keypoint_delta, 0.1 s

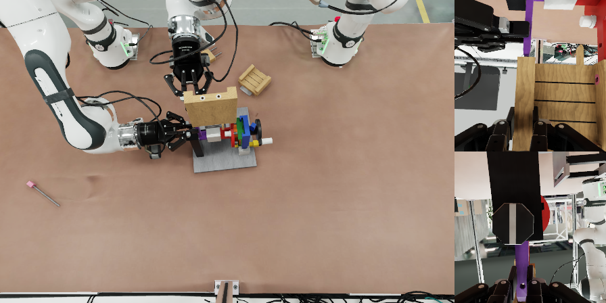R -118 692 333, 99 -1 12, -12 -6 99, 16. L -108 574 345, 9 36 -93, 99 4 11, 24. Camera 932, -2 94 34, 100 2 0

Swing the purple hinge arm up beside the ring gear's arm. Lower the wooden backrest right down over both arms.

R500500500498499516502501484 L498503500477499498524501503
